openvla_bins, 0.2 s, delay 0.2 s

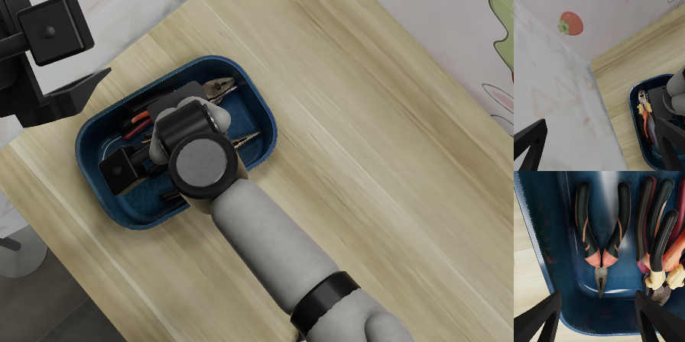R -65 -29 954, 8 16 98, -48 -86 18, 61. L -158 -129 690, 59 -39 71, 33 91 24, 89. Camera 1017, 0 -21 -98

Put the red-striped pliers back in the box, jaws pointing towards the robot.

129 129 128 128 128 128 177 128 128 128 128 128 128 253
